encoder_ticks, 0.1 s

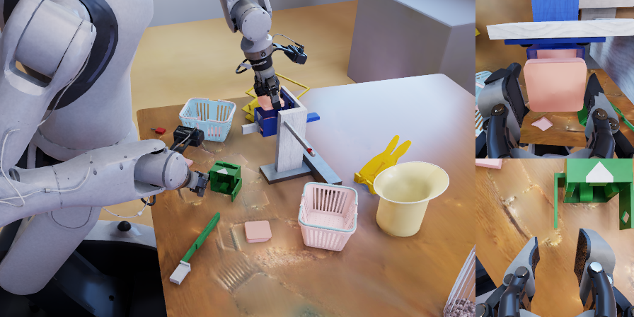R joints -115 -64 74 -124 -85 -40 38, 209 -59 73, 27 65 -71, 93 -37 1, 39. L joints 132 96 -107 -108 -118 18 2, 416 154 192, 28 10 -96, 31 -95 -1, 62. Camera 282 -989 822, 3 81 -59, 100 -3 0
740,1322,2886,639,1079,1594,2479,39,3544,3135,830,823,705,2256,2071,62

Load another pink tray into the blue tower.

772,1296,2854,676,1059,1601,2478,38,3573,3140,833,836,704,2250,2085,45
